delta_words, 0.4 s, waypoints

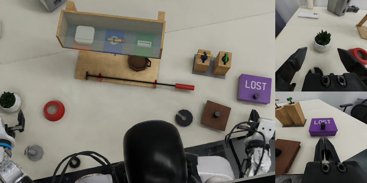R 359 1049 222, 14 38 92, 99 2 -16, 0. L -398 1031 215, -14 47 87, 99 0 16, 79. Camera 1085, 0 96 27, 100 0 0

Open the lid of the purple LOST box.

R right 6 down 11 away 25 tipaway 0 L left 1 down 4 away 7 tipaway 0 open 1
